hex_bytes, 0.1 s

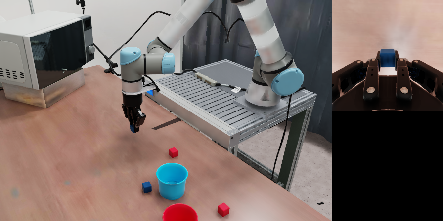R -126 662 1014, 0 100 0, -62 0 79, 26. Camera 713, 0 50 87, 100 0 0

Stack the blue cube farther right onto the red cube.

7FB7E97FD800800800FEA
